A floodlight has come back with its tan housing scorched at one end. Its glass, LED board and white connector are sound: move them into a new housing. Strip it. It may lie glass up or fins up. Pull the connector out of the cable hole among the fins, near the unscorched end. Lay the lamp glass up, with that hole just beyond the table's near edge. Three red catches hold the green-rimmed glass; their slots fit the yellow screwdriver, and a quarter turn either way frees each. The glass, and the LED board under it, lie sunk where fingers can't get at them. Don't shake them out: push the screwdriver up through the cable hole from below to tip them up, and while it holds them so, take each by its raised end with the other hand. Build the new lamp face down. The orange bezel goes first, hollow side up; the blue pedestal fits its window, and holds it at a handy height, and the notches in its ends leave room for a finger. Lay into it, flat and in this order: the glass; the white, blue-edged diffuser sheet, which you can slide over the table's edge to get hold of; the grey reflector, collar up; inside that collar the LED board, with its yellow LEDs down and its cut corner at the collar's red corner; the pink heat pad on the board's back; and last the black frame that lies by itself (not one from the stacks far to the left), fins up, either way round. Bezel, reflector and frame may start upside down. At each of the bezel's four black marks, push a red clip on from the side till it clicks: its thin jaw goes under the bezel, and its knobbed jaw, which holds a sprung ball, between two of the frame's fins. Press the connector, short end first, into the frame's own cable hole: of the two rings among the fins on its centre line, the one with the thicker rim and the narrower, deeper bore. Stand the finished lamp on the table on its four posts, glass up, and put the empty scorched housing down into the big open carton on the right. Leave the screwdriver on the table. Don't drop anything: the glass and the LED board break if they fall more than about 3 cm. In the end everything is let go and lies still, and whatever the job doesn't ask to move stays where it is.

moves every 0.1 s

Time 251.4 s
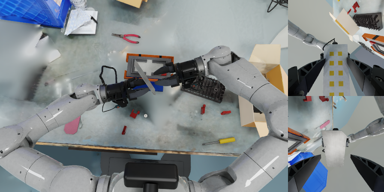C572 R509677329404520482501434425083e600634273 L505684324598487513498566575070e387665263

R497502499
hold
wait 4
R493499500
R487499500
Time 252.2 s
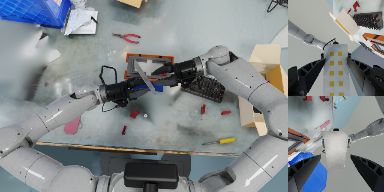C572 R508678329404520482500434424083e600634273 L505684324598487513499566575070e387665262

R485500498
R486502496
R489503496
R491502497
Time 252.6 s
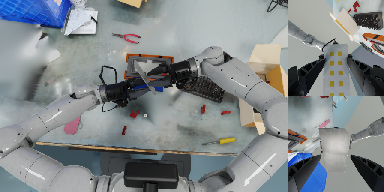C572 R502678328404520482501435424083e598634275 L505684324598487513499566575070e387665262

R493502498
R493502498
R495501498499500500460
R498500499499500500460
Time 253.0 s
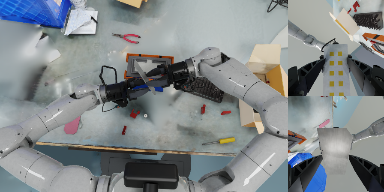C572 R500679328404520482500435424070e597634275 L505684324598487513499566575070e387665262

R499500500499500500460
R499500499500499500460
R499500499500499501460
R499500499499500501460
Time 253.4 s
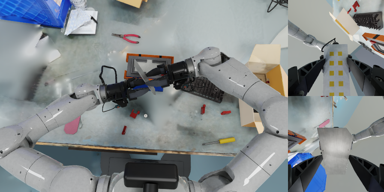C572 R500679328404520482501435424070e597634276 L505684324598487513498566575070e387665262

hold
hold
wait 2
L500500500500501500515
L500500500500501500514
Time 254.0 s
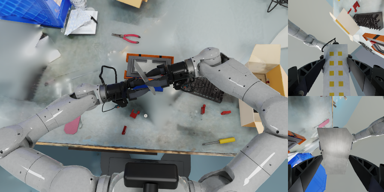C572 R500679328404519481501434425070e597634276 L505684323598487513499566575076e387665262

L501500500500500500513
R501500502
R501500502
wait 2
L492502499
